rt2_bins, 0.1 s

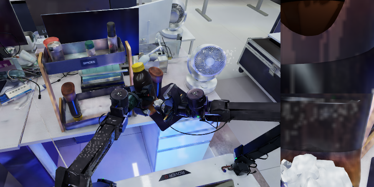R 251 18 252, 68 65 -33, 69 -72 1, 44. L 311 72 326, 69 -72 -2, 67 65 -35, 56. Camera -286 236 867, 71 -17 -69, -24 -97 0

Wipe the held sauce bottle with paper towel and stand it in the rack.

0 127 127 125 129 128 128 255 128 128 126 130 128 130 209
